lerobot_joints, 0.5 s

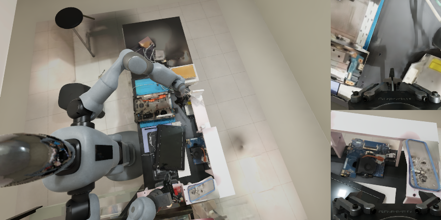R joints -105 -21 76 136 148 -28 56, 428 -217 305, 58 9 -81, 16 -99 1, 102. L joints 137 56 -44 -73 95 -4 -37, 568 293 53, 12 -29 -95, 92 39 0, 4. Camera 383 -48 1165, 4 29 -96, 99 -16 0
{"right_j1.pos": -104.9, "right_j2.pos": -21.5, "right_j3.pos": 75.9, "right_j4.pos": 135.7, "right_j5.pos": 148.3, "right_j6.pos": -28.3, "right_j7.pos": 56.4, "right_grip.pos": 100, "left_j1.pos": 137.0, "left_j2.pos": 55.7, "left_j3.pos": -43.6, "left_j4.pos": -72.6, "left_j5.pos": 95.2, "left_j6.pos": -3.9, "left_j7.pos": -36.9, "left_grip.pos": 4}

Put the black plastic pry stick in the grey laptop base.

{"right_j1.pos": -104.9, "right_j2.pos": -21.5, "right_j3.pos": 75.9, "right_j4.pos": 135.7, "right_j5.pos": 148.3, "right_j6.pos": -28.3, "right_j7.pos": 56.4, "right_grip.pos": 100, "left_j1.pos": 130.1, "left_j2.pos": 49.8, "left_j3.pos": -41.0, "left_j4.pos": -86.0, "left_j5.pos": 90.4, "left_j6.pos": -9.9, "left_j7.pos": -25.3, "left_grip.pos": 0}
